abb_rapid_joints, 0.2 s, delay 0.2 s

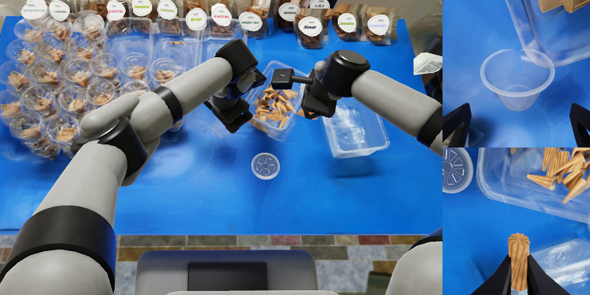R joints -50 46 -58 -101 -4 57 -66, 458 -190 128, -3 7 -100, 95 -30 -5, 12. L joints -48 3 -56 -66 27 81 -20, 474 7 77, 0 0 -100, -78 -63 0, 81. Camera 42 36 869, 41 -2 -91, -2 -100 2
T_ROB_R: MoveAbsJ [-50.0,45.5,-58.5,-100.8,-3.6,56.7,-65.6], vmax, fine, tool0;
T_ROB_R: g_MoveTo 11.7;
T_ROB_L: MoveAbsJ [-48.2,2.5,-55.9,-65.7,27.1,81.1,-20.2], vmax, fine, tool0;
T_ROB_L: g_MoveTo 81.1;

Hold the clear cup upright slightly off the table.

T_ROB_R: g_MoveTo 6.8;
T_ROB_L: MoveAbsJ [-47.5,2.1,-55.9,-64.4,26.9,79.7,-20.0], vmax, fine, tool0;
T_ROB_L: g_MoveTo 82.2;
